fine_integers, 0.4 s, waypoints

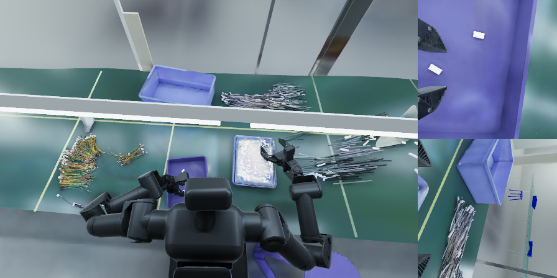R 490 -320 275, 86 41 -30, 44 -90 5, 108. L 263 150 55, 12 -39 -91, -95 -30 0, 50. Camera -110 -24 1345, 49 3 -87, 5 -100 -1
49008,-31978,27487,-22932,-5773,-16964,10800,26292,15042,5483,22933,-16895,4988,4992

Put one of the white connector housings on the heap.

48999,-31961,27479,-22932,-5773,-16965,10800,26135,14939,5228,22194,-17518,4868,4484
